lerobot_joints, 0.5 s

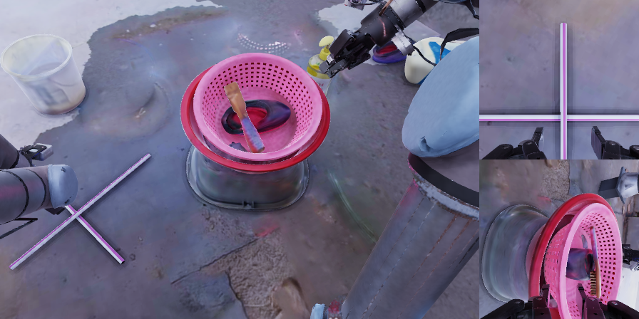R joints 70 -61 73 -73 -55 -51, 639 -241 367, -16 67 -72, -31 66 68, 36. L joints 94 -76 133 -146 -89 47, 404 477 135, 0 0 -100, 67 74 0, 61. Camera 72 2 897, 51 -3 -86, -3 -100 1
{"right_j1.pos": 69.9, "right_j2.pos": -60.7, "right_j3.pos": 72.7, "right_j4.pos": -73.3, "right_j5.pos": -55.3, "right_j6.pos": -50.9, "right_grip.pos": 41, "left_j1.pos": 94.5, "left_j2.pos": -76.0, "left_j3.pos": 132.6, "left_j4.pos": -146.0, "left_j5.pos": -89.2, "left_j6.pos": 47.1, "left_grip.pos": 69}

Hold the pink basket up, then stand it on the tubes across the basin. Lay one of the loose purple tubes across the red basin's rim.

{"right_j1.pos": 72.9, "right_j2.pos": -61.9, "right_j3.pos": 80.4, "right_j4.pos": -81.2, "right_j5.pos": -54.9, "right_j6.pos": -47.0, "right_grip.pos": 41, "left_j1.pos": 89.8, "left_j2.pos": -59.7, "left_j3.pos": 130.7, "left_j4.pos": -160.4, "left_j5.pos": -89.2, "left_j6.pos": 42.4, "left_grip.pos": 69}
